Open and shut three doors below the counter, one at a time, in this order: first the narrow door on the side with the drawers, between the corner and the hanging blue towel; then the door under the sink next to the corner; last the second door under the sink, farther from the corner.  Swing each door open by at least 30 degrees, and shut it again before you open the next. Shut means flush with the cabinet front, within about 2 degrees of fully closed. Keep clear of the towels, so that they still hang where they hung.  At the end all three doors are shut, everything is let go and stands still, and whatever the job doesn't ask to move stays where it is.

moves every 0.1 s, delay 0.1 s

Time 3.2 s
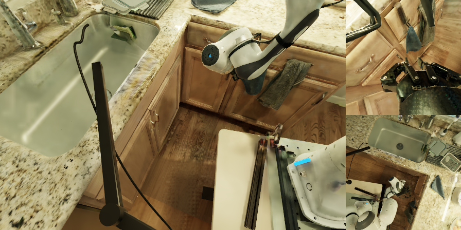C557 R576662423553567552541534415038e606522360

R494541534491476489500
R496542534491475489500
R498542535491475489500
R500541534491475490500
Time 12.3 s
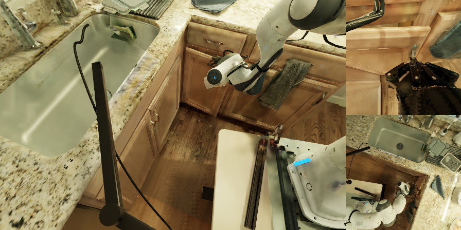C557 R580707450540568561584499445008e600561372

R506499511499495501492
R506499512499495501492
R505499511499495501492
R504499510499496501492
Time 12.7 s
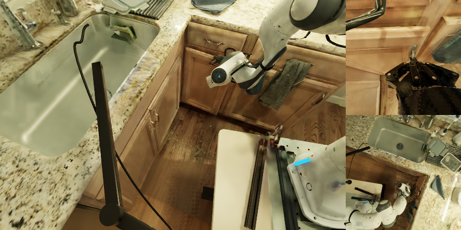C557 R582707453537568563587500450008e601562372

R504499510499496500492
R504499510499497500492
R503499508
R503499508500498500492
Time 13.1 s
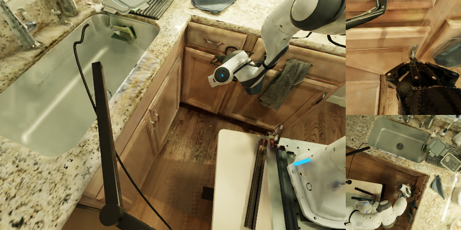C557 R584707455535568564588500453008e602562373

R503499508500497500492
R503499509
R503499508
R503499507
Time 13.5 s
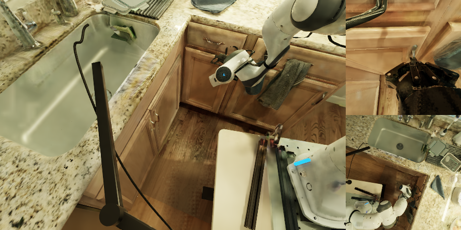C557 R584707457533568565589499455008e603562373

R503499507500498501492
R502499506
R502499505
R501499503
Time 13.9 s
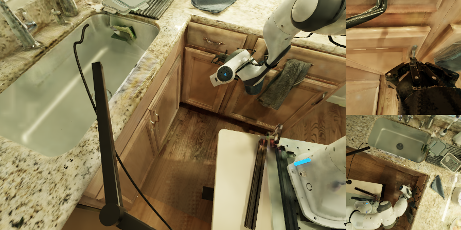C557 R585707458532568566590499457008e603563373

R500499502
R500499502
hold
hold
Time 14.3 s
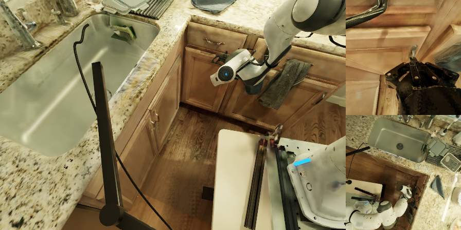C557 R585707459531568566590500457008e604563373

hold
hold
R499503500500501500530
R499506499500501500530
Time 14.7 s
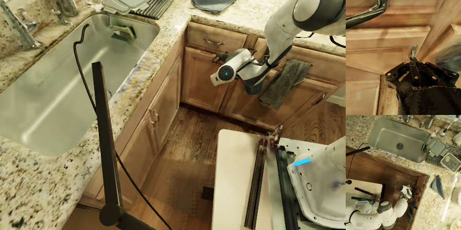C557 R585707459531569566590500457008e604563373

R499506499500501499530
R500507497500500499520
R501506496499500499511
R502505496
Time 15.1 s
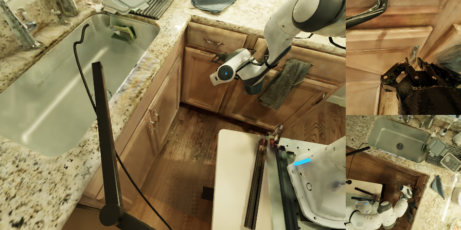C557 R585708460531569566590501457038e605564373

R499500490
R496497484
R491492475498498497500
R487486467496495496500
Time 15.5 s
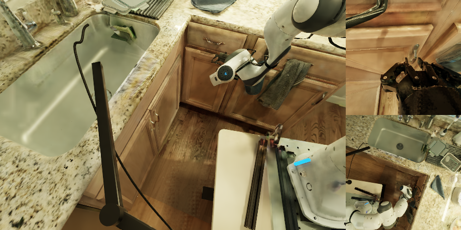C557 R583709458530569565590501457039e604563373

R483478461493490493500
R480471457490486490500
R486472465492488491500
R484473462490487492500
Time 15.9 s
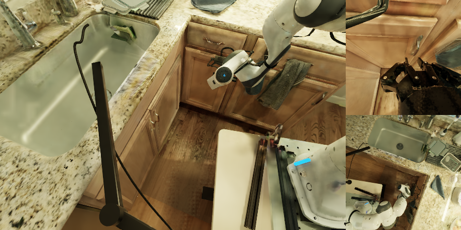C557 R577706451527572564594494467039e603559372

R483476460488486492500
R487480464489489493500
R483481462489488493500
R479481460489486493500
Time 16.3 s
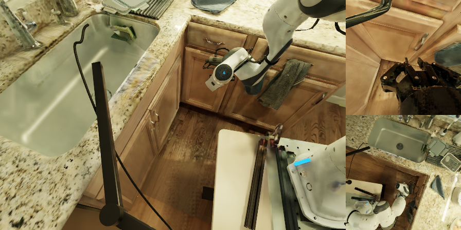C557 R570702443522577560597487481039e600552371

R482484464490488494500
R480483463490487495500
R478483462489486495500
R481485464490488496500
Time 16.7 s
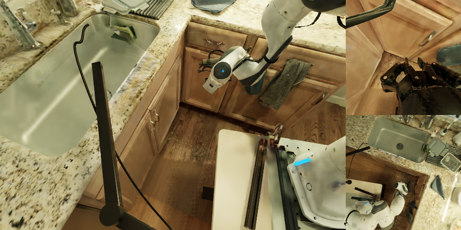C557 R562700435517581556598482497039e598547370

R478485463490487496500
R476486461490486497500
R478488463491486497500
R477488461491486498500
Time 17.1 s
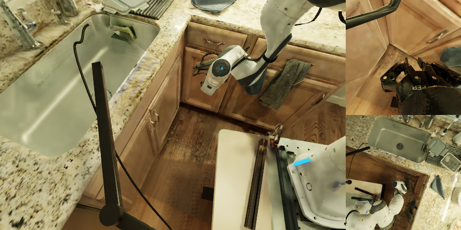C557 R553698427510586550597481514039e596544368

R476489460491485498500
R477489461492486498500
R476489461492486499500
R475489459493485500500
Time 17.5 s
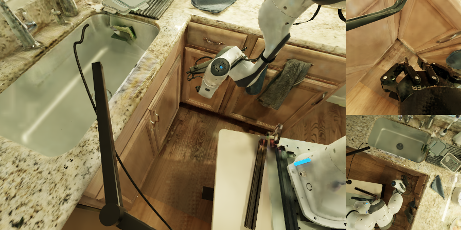C557 R543697418501590544594484531039e595542367

R476490461493486500500
R476490460494485501500
R475491459495484502500
R477491460495484502500
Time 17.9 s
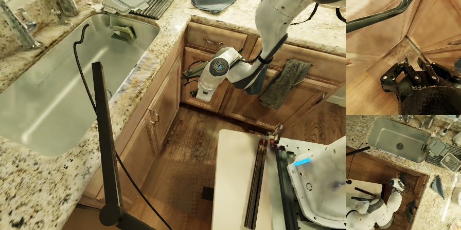C557 R533695408492593537588489546039e593541366

R476492459496484503500
R475493459497483503500
R476494461498484503500
R475497460499484504500
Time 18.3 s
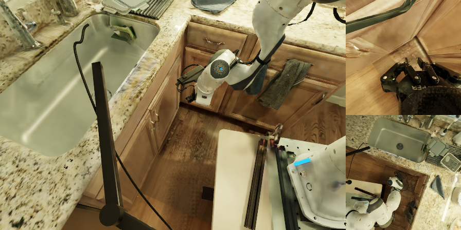C557 R523694398481593531579495561039e591541366

R474499459499484505500
R475501460499485505500
R473504461499486506500
R471506462500485507500
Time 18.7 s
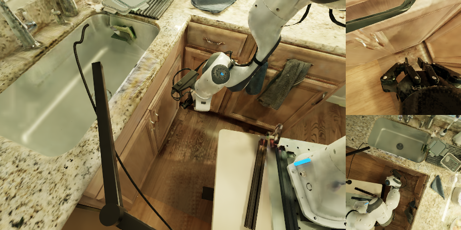C557 R513692388471592528566498575039e590542366

R474506466500487507500
R470510471501487507500
R467513475502487507500
R470513480503489507500
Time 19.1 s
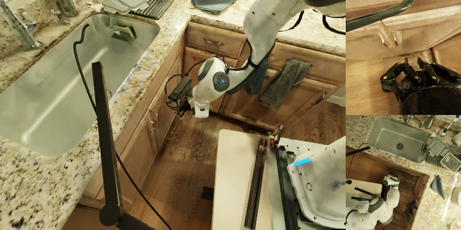C557 R504693379460588523552501586039e590546367

R466518485503489507500e501538508
R463521490504489507500e501545508
R469521494503491505500
R472523498502495503500
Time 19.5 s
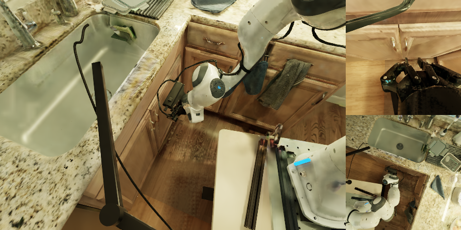C557 R493695375450584521540501592039e589554369

R476523500e493536501
R478521500e492531499
R480519498
R483518497
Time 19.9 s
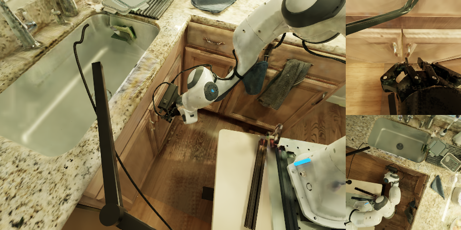C557 R485699378446582522537500593039e589564369

R486517495
R488515494
R492512492498499498500
R494512492498499498500e492511497
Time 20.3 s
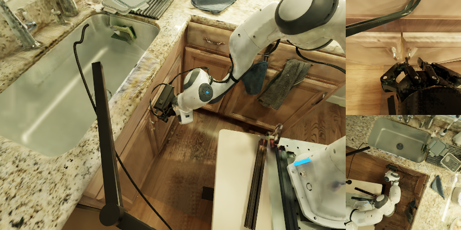C557 R481701379446581522537499593039e587568369

R495512492498499497500e493511497
R495513492497500497500
R494513491497500498500
R495512490497500498500
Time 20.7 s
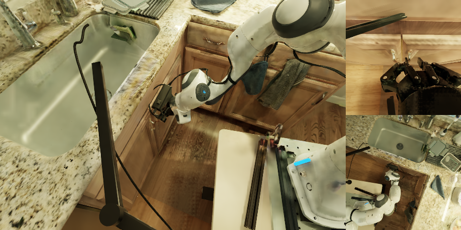C557 R479702380447582523537499593039e586570368

R497510489497499498500
R498509488497499498500
R500508488
R501508488
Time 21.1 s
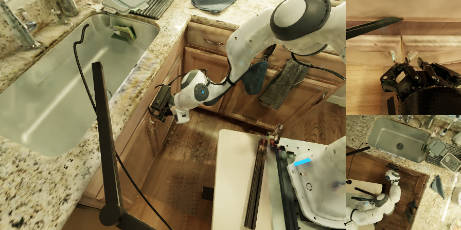C557 R478703381447582522537499593039e586572368

R501508488
R501507490
R502505494
R502503498
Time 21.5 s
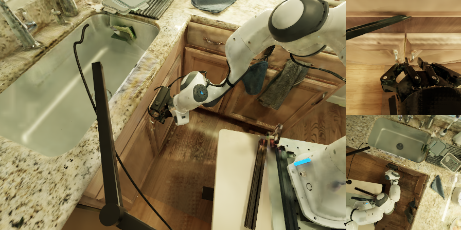C557 R478705378448583520537501593039e585572367

R502501501
R502499502
R501498502
R501498501
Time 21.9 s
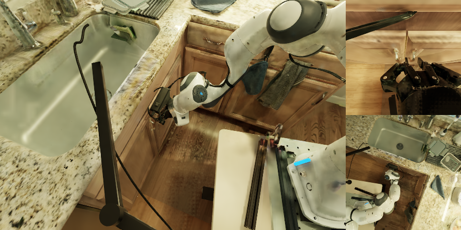C557 R478706378448583520536501593039e584573367

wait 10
R501500498
R501500498
hold
hold
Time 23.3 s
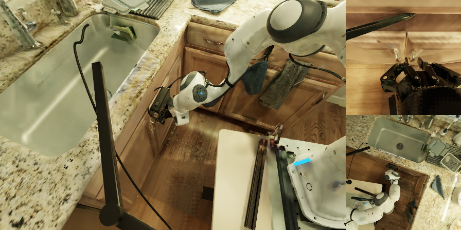C557 R478705378448583520536501593039e584572367

hold
hold
hold
R500501501501501500462
R499501501501501500462
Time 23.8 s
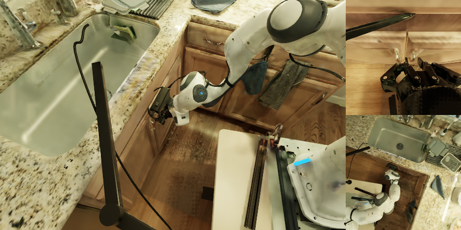C557 R478705377448583520536501593038e584572367

R499501501501501500464
R499501501501501500474
R499501501501501500484
R499500500500501500492
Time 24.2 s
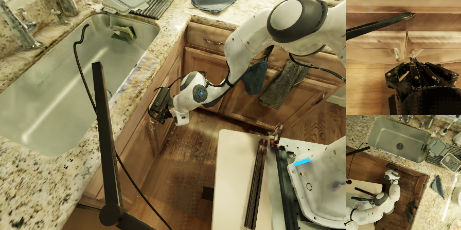C557 R478705378448583520536500593008e584572367

R511500496499498497492
R523501492498495494492
R537501489497491491492
R547501487497488489492
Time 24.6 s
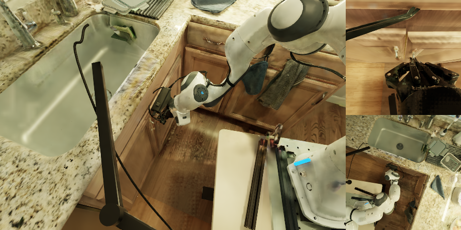C557 R481705377450584518535500594008e584570367

R547500488497488490492
R549500489498487489492
R550500491498487489492
R545500493499487490492
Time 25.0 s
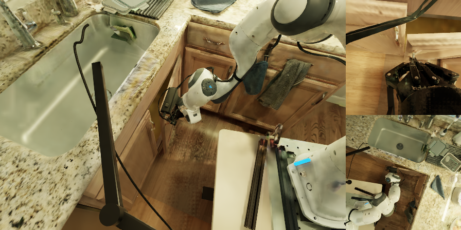C557 R494705374456589510525501597008e584563367

R546500495499487491492
R546500496499486491492
R543500497499487492492
R544500499500487493492
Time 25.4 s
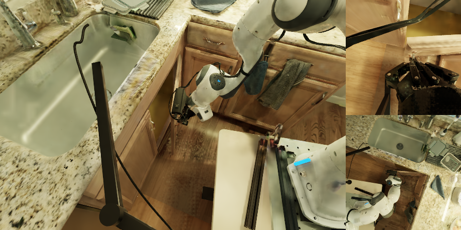C557 R508705372463593504514501599008e582556366

R545500500501486493492
R542500501501487494492
R545500503501486494492
R544500504501485495492
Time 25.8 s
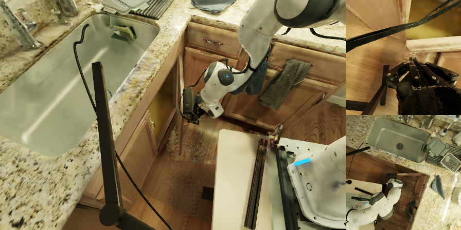C557 R521705373469595501504501600008e583553366

R541500505501485496492
R529500503500488497492
R523500503500490498492
R519500503500490499492
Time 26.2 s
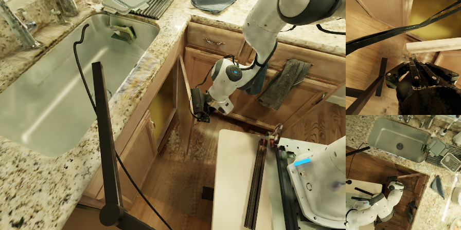C557 R533705375474597498495500600008e584550366

R518500503500490500492
R516500503500491500492
R514500502500492500492
R512500502500492500492
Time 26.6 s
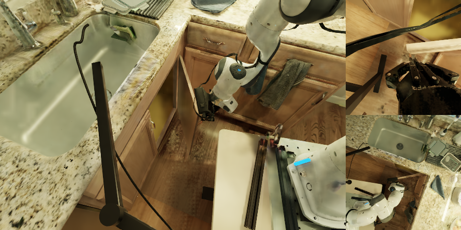C557 R538705376476597497490500600008e586550366

R511500501500493500492
R510500501500493500492
R510500501499493500492
R509500501499493501492
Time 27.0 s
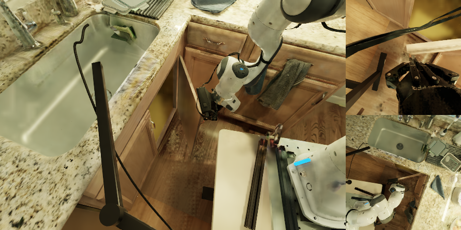C557 R541705377477597497488500599008e587550367

R506500500499494501492
R503500499499494501492
R500500498499495501492
R499500498499495501492
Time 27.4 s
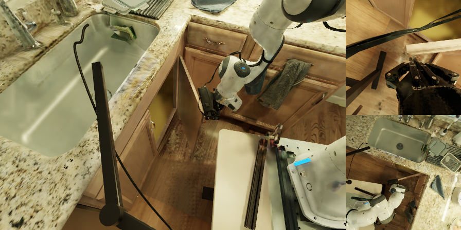C557 R543705377477597497486500599008e588550367

R499500498499495501492
R499500498499495501492
R498500497499496501492
R497500497499497501492
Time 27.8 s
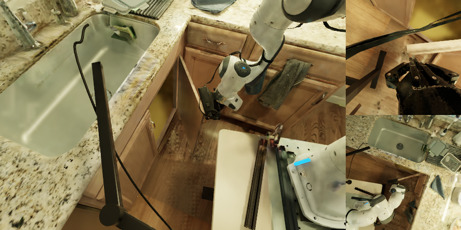C557 R544705378478597497483499599008e588550367

R496500497
R496500497
R496500497
R497500497
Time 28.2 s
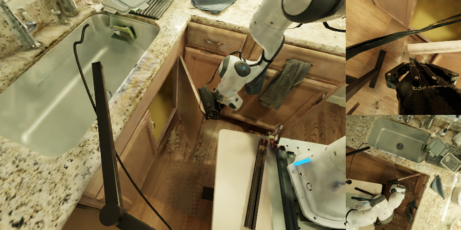C557 R544705378477597496481499598008e588550367

R497500497
R498500497
R484500493499504502492
R471500490499508502492
